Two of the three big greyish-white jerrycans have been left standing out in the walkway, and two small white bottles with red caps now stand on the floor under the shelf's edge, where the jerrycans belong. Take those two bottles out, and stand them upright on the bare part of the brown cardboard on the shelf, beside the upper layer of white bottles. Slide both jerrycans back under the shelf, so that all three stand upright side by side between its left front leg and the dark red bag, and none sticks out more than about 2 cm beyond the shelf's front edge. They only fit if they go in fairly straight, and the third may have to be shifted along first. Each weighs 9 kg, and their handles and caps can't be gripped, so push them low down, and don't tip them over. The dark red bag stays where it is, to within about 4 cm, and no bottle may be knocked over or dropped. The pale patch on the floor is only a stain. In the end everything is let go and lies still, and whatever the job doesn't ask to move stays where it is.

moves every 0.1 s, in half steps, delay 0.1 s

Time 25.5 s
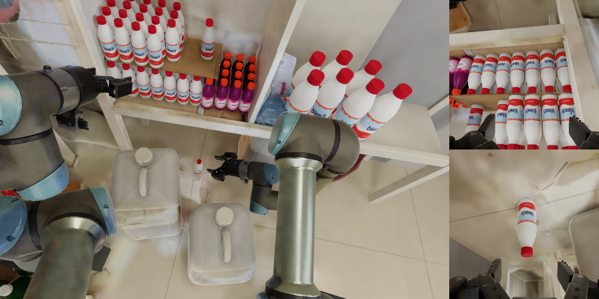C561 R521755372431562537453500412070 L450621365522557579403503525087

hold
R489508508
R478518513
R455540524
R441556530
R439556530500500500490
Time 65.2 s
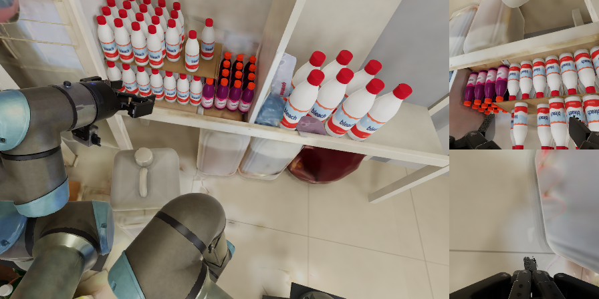C561 R486777280501593535504465593000 L467621354538557573410503544087

R401552465499494496500
R424556476
R454546488
R469534492500500502500
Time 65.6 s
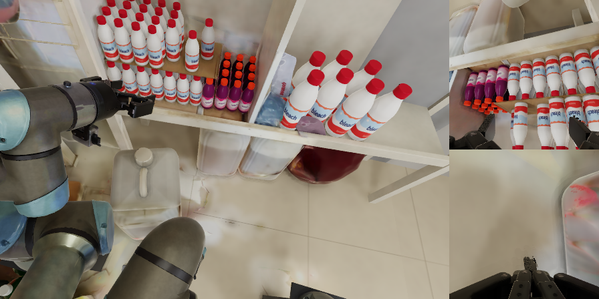C561 R467787274502594535500465594000 L467621354538557573410503544087

R490516497
R496508499
hold
hold
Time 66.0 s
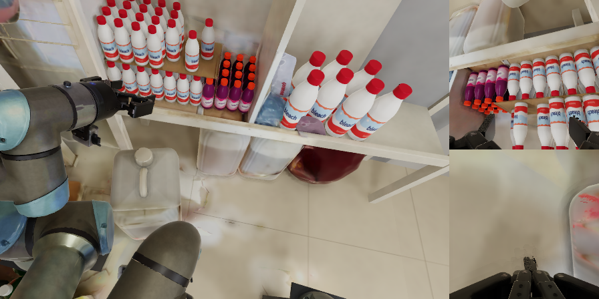C561 R465789274501593536500464593000 L467621354538557573410503544087

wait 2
R500502512
R497502523
R494502545
R492502558
R491502554
R493502537
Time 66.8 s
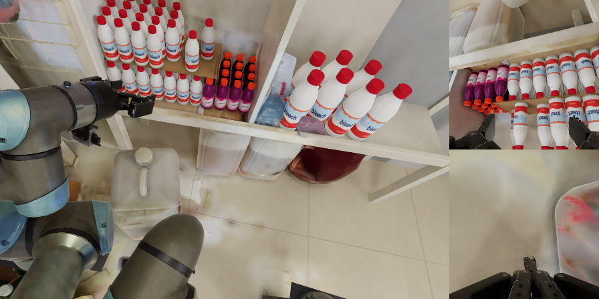C561 R464789284501593536500464593000 L467621354538557573410503544087

R494500519
R496500515
R495498511
R492496513498504500500
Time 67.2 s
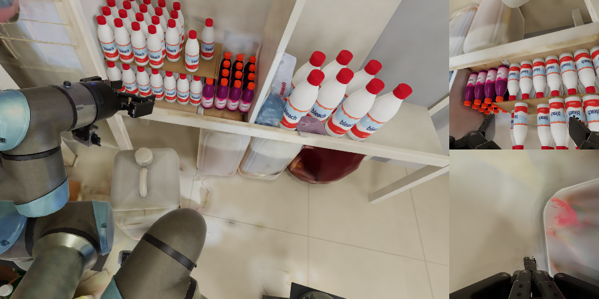C561 R463789287501593536500464593000 L467621354538557573410503544087

R490494515
R486492518500506502500
R487494520500506502500
R485494522500506502500
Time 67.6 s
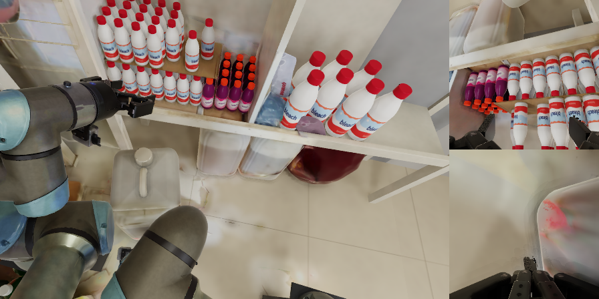C561 R462789289502594535503465594000 L467621354538557573410503544087

R484492528500506500500
R484490532500508502500
R485490536500508502500
R487490536502506502500
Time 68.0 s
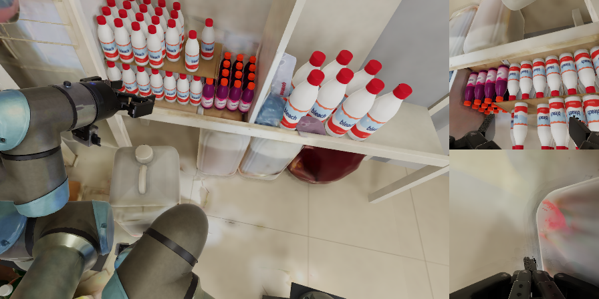C561 R460789293504594535506465594000 L467621354538557573410503544087

R487490536502506502500
R488490534502506502500
R491490538502506502500
R493490537502506500500
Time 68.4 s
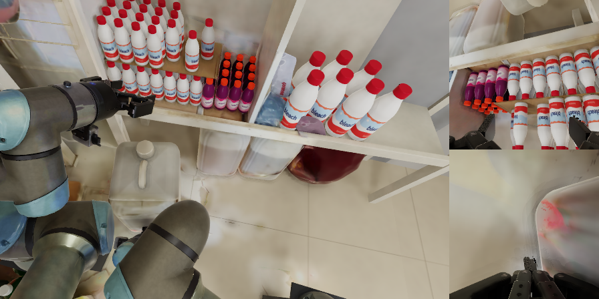C561 R459788297505594535509465593000 L467621354538557573410503544087

R495490537
R495490537500506502500
R495490539
R495490537
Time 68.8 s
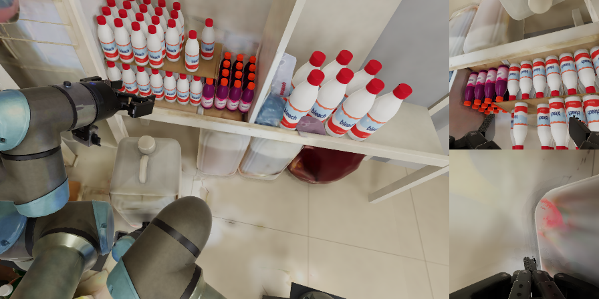C561 R459788302506594534512465593000 L467621354538557573410503544087

R495490535502502502500
R496490533
R497490535502504502500
R501490536
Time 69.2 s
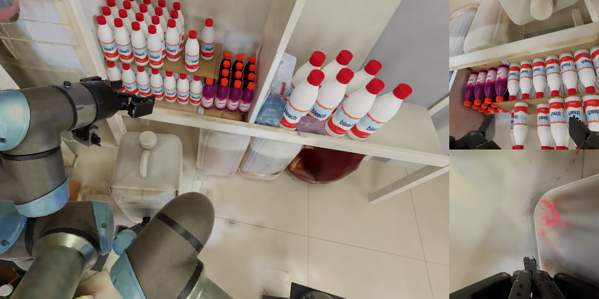C561 R458787306506594535512465593000 L467621354538557573410503544087

R501490536
R503490536500504500500
R501490536
R501490536
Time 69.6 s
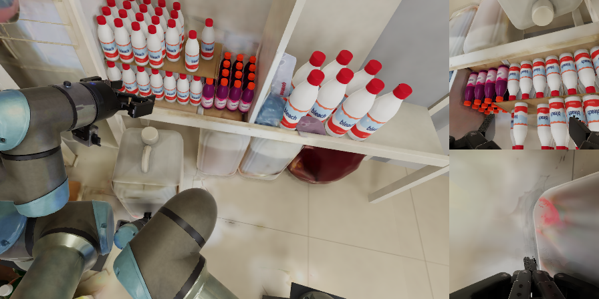C561 R459787311507594534514465593000 L467621354538557573410503544087

R501490536
R501490534
R502490534
R502490534
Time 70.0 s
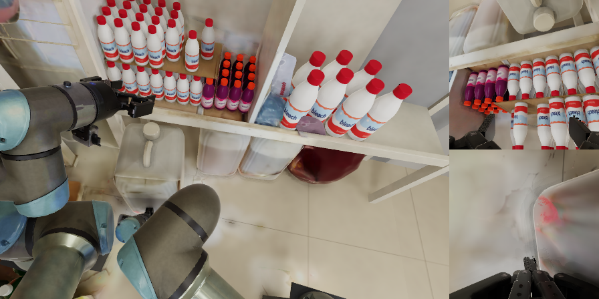C561 R460786316507594534514465593000 L467621354538557573410503544087

R503490536
R503490536
R503490536
R502490534
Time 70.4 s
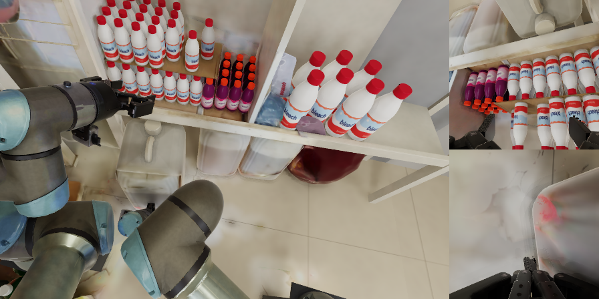C561 R461786320507594534514465593000 L467621354538557573410503544087

R503488536
R503488536
R503490536
R503490536
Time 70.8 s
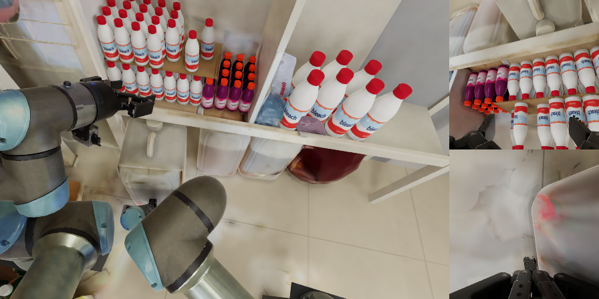C561 R462785325507594534514465593000 L467621354538557573410503544087

R502490532
R504492528
R498492518
R498492514
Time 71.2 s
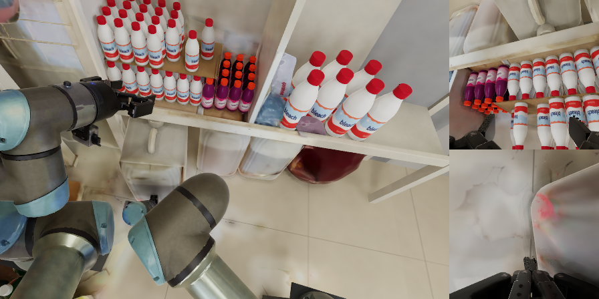C561 R463785328507594534514465593000 L467621354538557573410503544087

R497492510
R497492508
R497492508
R497492508
R497492508
R497492508
R496492515
R496490519
R495490525
R495490527
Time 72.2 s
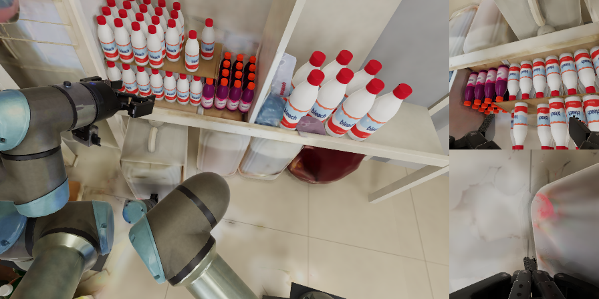C561 R463785329507594534514465593000 L467621354538557573410503544087

R492490529502504502500
R494490529
R494490533
R499492534
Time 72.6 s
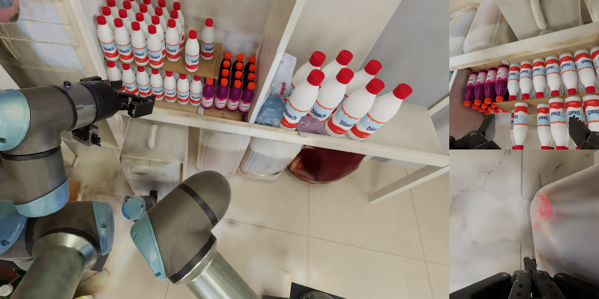C561 R462784333507594534515465592000 L467621354538557573410503544087

R499492536502504502500
R499494534
R501494534
R501494536
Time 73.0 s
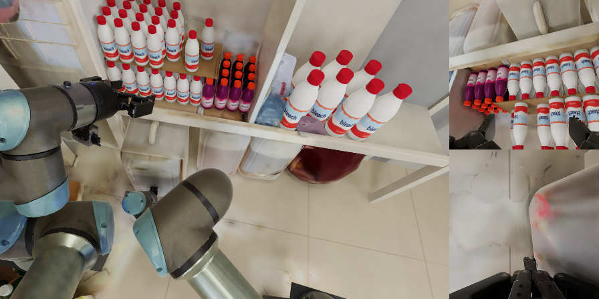C561 R461783338507594535517465592000 L467621354538557573410503544087

R502494534500504500500
R501494534
R500494532
R501494534
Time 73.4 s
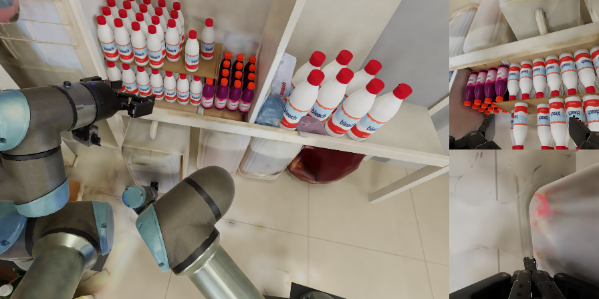C561 R461782342508594534518465592000 L467621354538557573410503544087

R501494534
R502494534
R502494534500504502500
R502496532
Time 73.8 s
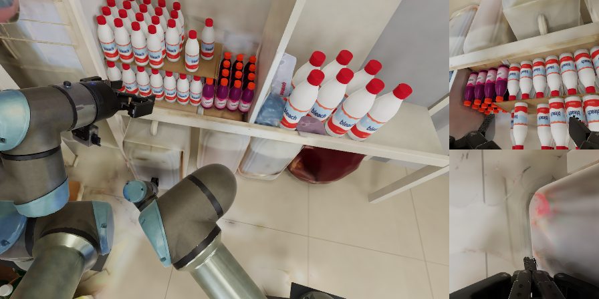C561 R461782347508594534518465592000 L467621354538557573410503544087

R502496534
R502494534
R504494534
R504494534
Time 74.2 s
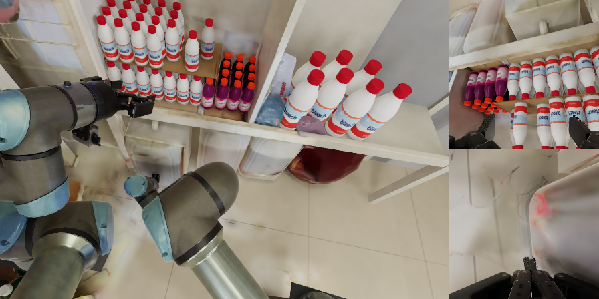C561 R462781352508594534519465592000 L467621354538557573410503544087

R504494534502502500500
R504494534
R504494534
R507494535500504500500
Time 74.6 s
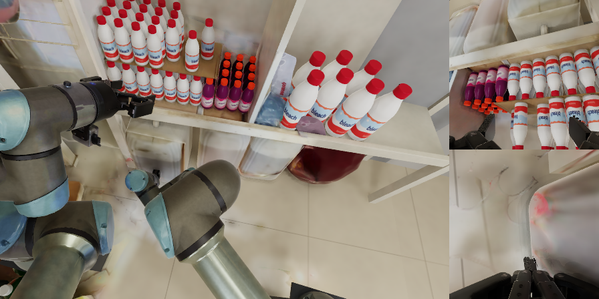C561 R462781355509594534519465592000 L467621354538557573410503544087

R507494535
R506494533
R506494533
R506494533
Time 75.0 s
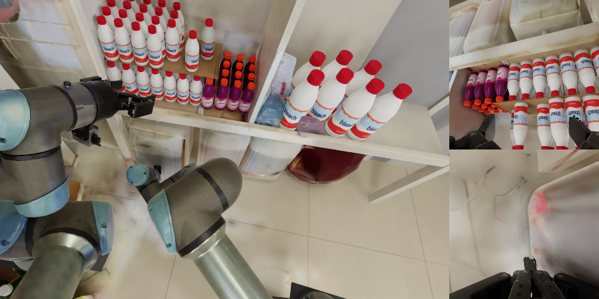C561 R463780361509594534520465591000 L467621354538557573410503544087

R506494533
R506494533
R506494531
R506494533
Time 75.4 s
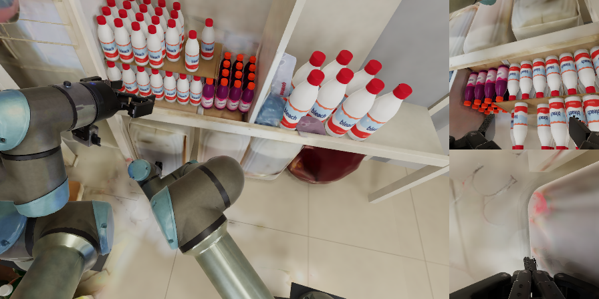C561 R463780365509594534520465591000 L467621354538557573410503544087

R506494533
R506494533
R506494531
R506496529
